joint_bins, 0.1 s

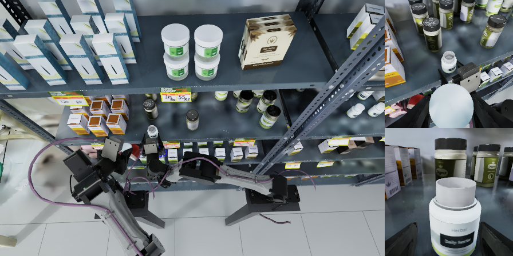R joints 77 171 108 80 72 -17, 289 201 16, 99 7 9, 7 -100 2, 58. L joints 39 14 30 -68 52 44, 156 265 183, 79 -37 -48, -42 -91 1, 38. Camera -158 25 905, 48 -2 -88, -4 -100 0

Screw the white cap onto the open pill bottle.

128 128 128 128 128 128 166 128 128 128 128 128 128 67
